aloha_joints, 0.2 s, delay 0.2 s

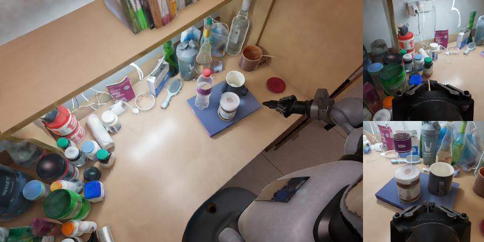R joints -123 69 71 132 23 -30 -35, 297 -359 146, 77 21 -60, 26 -97 0, 3. L joints 144 -52 -99 -126 -52 23 41, 319 401 266, 76 -37 -53, -44 -90 -2, 5. Camera 173 202 995, 31 -27 -91, -65 -76 0
[2.507, -0.915, -1.734, -2.208, -0.902, 0.398, 0.719, 0.05, -2.143, 1.202, 1.236, 2.300, 0.397, -0.522, -0.611, 0.03]

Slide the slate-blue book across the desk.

[2.494, -0.883, -1.557, -2.244, -0.846, 0.281, 0.600, 0.00, -2.164, 1.140, 1.238, 2.257, 0.449, -0.495, -0.587, 0.00]
